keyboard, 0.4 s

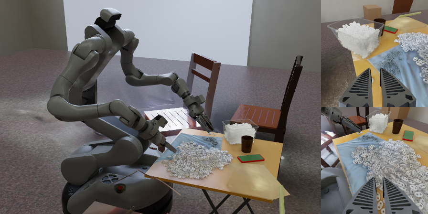R 62 788 1528, 59 71 40, 56 0 -83, 20. L 296 814 1842, 54 66 -52, -69 0 -72, 26. Base. Camera 854, 0 34 94, 100 0 0

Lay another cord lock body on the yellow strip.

L> a7 f14 s55 k1 q7
